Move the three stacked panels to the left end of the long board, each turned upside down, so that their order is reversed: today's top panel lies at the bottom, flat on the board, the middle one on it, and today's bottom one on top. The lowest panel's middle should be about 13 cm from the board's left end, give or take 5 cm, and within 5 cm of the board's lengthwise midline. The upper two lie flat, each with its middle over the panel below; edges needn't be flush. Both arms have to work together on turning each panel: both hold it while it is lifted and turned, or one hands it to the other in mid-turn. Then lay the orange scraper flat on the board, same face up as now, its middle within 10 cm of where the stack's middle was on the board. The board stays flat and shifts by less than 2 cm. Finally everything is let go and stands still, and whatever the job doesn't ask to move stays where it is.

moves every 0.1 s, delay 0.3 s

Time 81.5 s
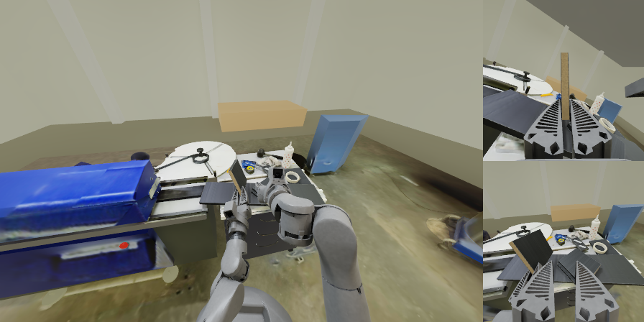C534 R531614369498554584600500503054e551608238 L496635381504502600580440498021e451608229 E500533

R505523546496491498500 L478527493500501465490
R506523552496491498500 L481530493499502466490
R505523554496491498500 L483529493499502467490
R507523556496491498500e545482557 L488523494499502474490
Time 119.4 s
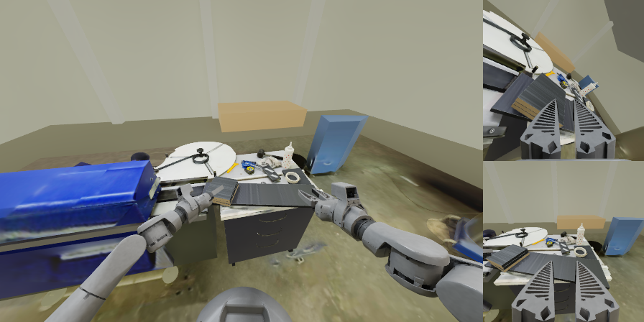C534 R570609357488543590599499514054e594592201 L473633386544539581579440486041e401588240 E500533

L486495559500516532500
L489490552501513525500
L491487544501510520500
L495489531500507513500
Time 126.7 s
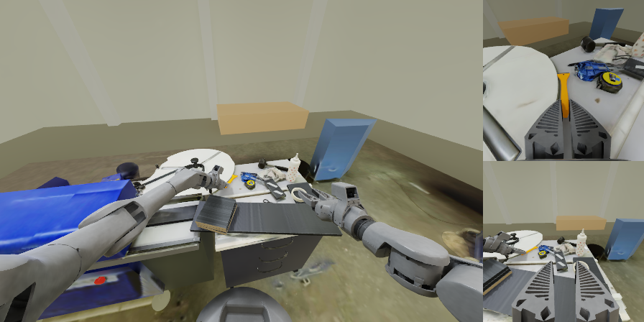C534 R569609356487543589599499515054e594592201 L476666426532570564589500455018e418571300 E500533

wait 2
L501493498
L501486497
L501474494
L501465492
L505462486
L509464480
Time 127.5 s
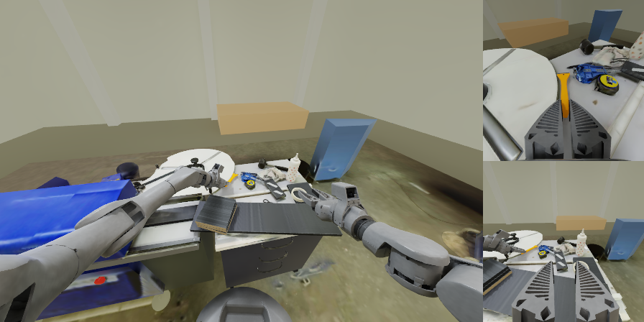C534 R569609356487543589599499515054e594592201 L477660425532570564589500455018e415571299 E500533

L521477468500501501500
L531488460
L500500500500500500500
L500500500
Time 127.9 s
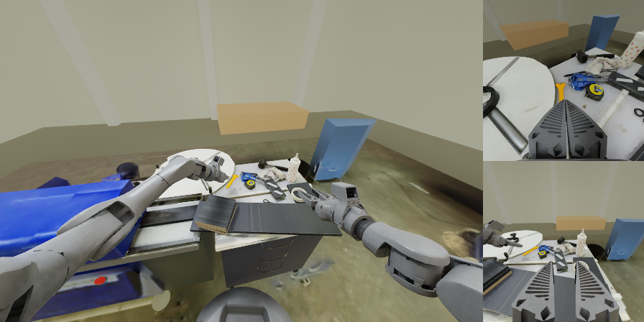C534 R569609356487543589599499515054e594592201 L482644417532569565590501455000e411571295 E500533

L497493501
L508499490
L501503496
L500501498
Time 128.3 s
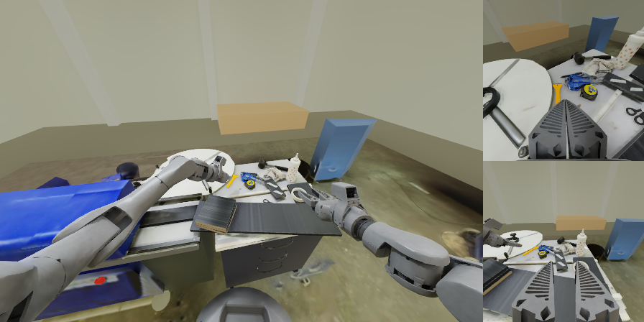C534 R569609356487543589599499515054e594592201 L484643416532568566590501456000e410573293 E500533

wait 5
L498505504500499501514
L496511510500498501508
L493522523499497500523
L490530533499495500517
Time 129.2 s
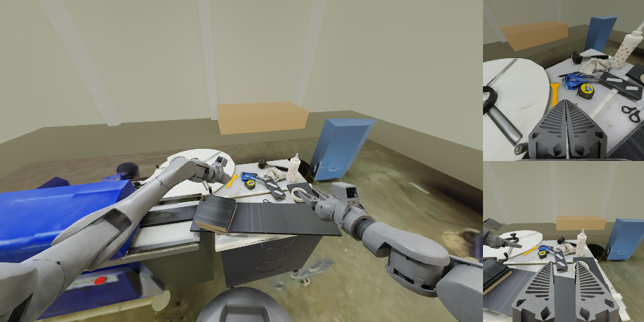C534 R569609356487543589599499515054e594592201 L483645415531569565590501456001e411573294 E500533

L492532532500495500518
L498532526500497499509
L501525516500499499505
L502517511
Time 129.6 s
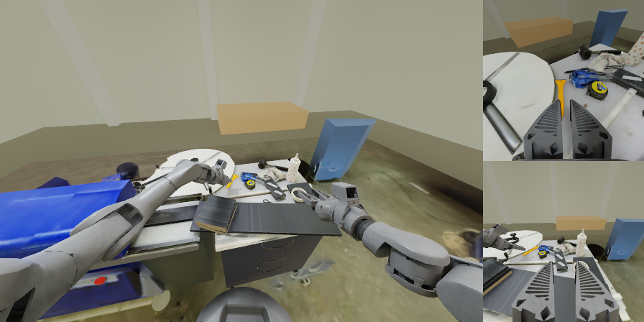C534 R569609356487543589599499515054e594592201 L480657425527571565592501461027e417573298 E500533

L503508506
L502501503
L501498502
L500498502
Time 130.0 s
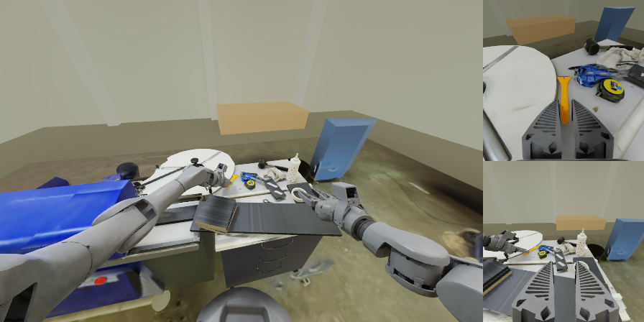C534 R569609356487543589599499515054e594592201 L480666429527571565593500462031e423572302 E500533

L500498502
L500498502
L500499502
hold
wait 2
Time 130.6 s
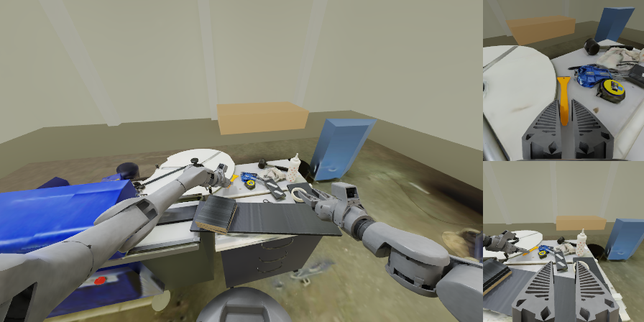C534 R569609356487543589599499515054e594592201 L480665429527571566592500462031e424572302 E500533

hold
L501502501
L501504503
L501505504501499500500
L501505504
L501504502501500500468
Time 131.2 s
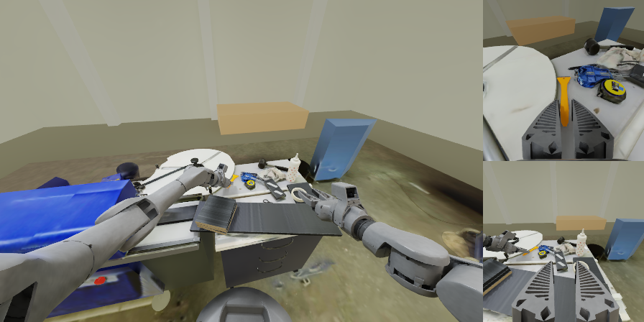C534 R569609356487543589599499515054e594592201 L480666430527571566592501462031e425572303 E500533

L500502500500500500468
L499500500500500500482
L499500500500500500482
L499500500500500500482
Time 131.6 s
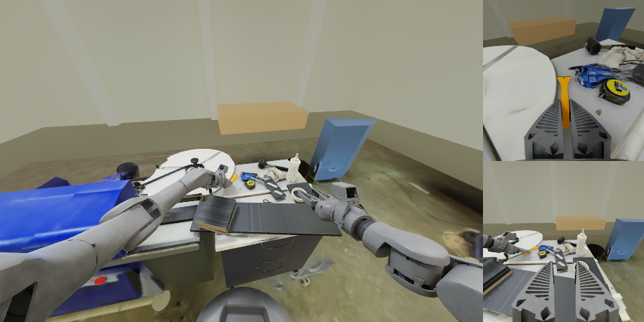C534 R569609356487543589599499515054e594592201 L481667431526570567593501462019e426572303 E500533

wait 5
L500493499
L501486498
L502473495
L503464493
L507460488
L511462482
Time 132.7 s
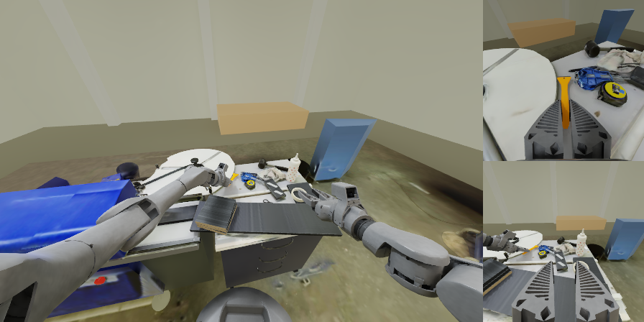C534 R569609356487543589599499515054e594592201 L481661430526569567593501462019e423572302 E500533

L522475470499502500490
L530486460499503500490
L538497450499504500490
L543501445499504500490
